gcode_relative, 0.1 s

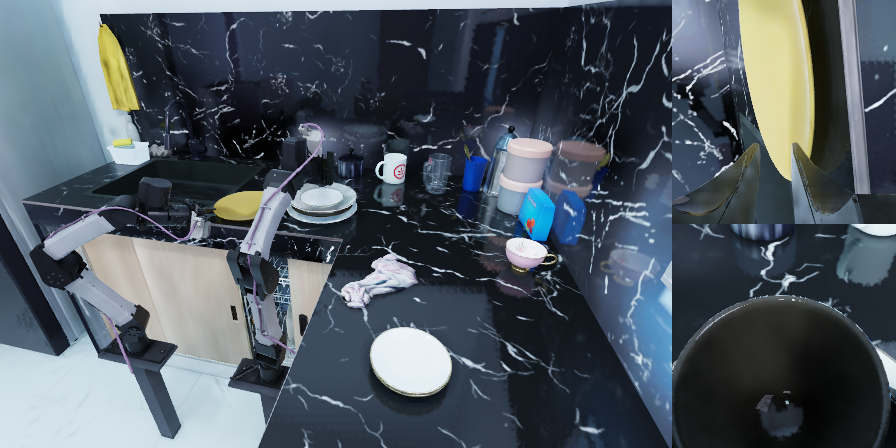R 396 -295 139, 98 -17 -10, -17 -98 0, 76. L 217 10 51, 73 -61 -32, -30 13 -95, 16. Camera -626 -579 549, 85 20 -49, 23 -97 0

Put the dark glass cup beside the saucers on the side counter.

T1 G91 G1 X-6.1 Y-22.4 Z5.3 A-0.2 B-0.6 C-3.6 S40.3
T2 G91 G1 X-0.5 Y-0.3 Z0.1 A0.0 B0.0 C0.0 S15.8
